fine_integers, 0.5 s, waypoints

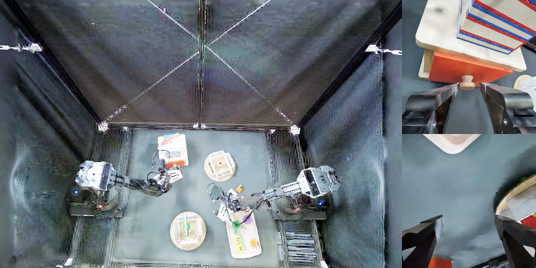R -47 -93 85, 6 48 -87, -86 47 21, 61. L 156 133 67, 74 -20 -64, 13 -89 43, 31. Camera -224 9 1256, 44 -1 -90, 1 -100 2
-4653,-9288,8507,-13546,24307,5868,6100,15606,13270,6675,25340,4165,10855,3132

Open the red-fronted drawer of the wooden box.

-4655,-9282,8514,-13544,24307,5871,6100,14747,13214,6534,25436,4112,10903,0
